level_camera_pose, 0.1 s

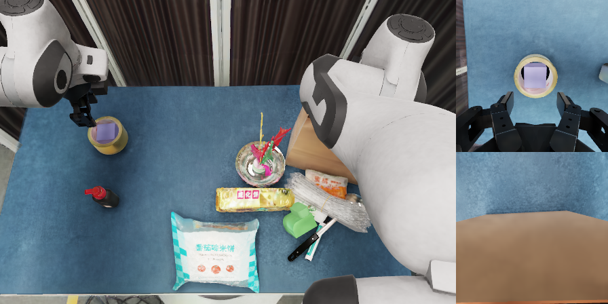R 273 717 360, 2 100 0, 94 -2 -33, 85. L -342 710 406, -5 100 -2, 11 -1 -99, 58. Camera 872, -1 92 38, 100 1 0
R568679340502600500594498467085 L414678352495600498511499401058

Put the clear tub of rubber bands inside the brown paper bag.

R567655338500600500594500466085
